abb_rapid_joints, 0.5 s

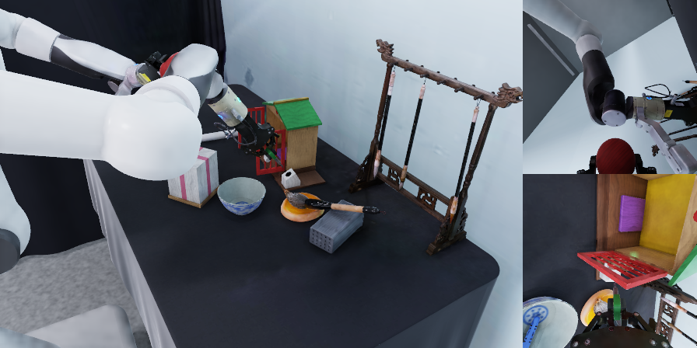R joints 74 13 -89 -72 0 62 36, 591 -29 115, 59 -2 -80, 80 -5 59, 9. L joints -38 62 66 -87 64 -16 60, 421 137 293, 29 -90 32, 55 -12 -83, 56. Camera 178 -813 621, 38 75 -54, 90 -45 0
T_ROB_R: MoveAbsJ [74.1,12.9,-89.0,-71.7,0.4,61.7,36.2], vmax, fine, tool0;
T_ROB_R: g_MoveTo 8.6;
T_ROB_L: MoveAbsJ [-38.4,62.4,66.0,-87.5,63.8,-15.9,60.5], vmax, fine, tool0;
T_ROB_L: g_MoveTo 56.3;

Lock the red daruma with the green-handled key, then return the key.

T_ROB_R: MoveAbsJ [68.6,30.6,-89.5,-96.4,-7.1,56.0,22.2], vmax, fine, tool0;
T_ROB_R: g_MoveTo 0.0;
T_ROB_L: g_MoveTo 46.0;
